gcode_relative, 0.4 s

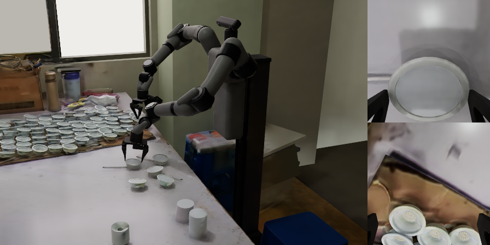R 329 -275 154, 0 0 -100, 79 61 0, 90. L 453 -5 42, 15 -3 -99, -95 26 -16, 72. Camera 845 1693 849, -33 -88 -34, -94 35 0

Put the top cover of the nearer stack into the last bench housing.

T2 G91 G1 X-2.9 Y18.5 Z51.1 A-0.1 B-0.1 C-0.1 S72.6
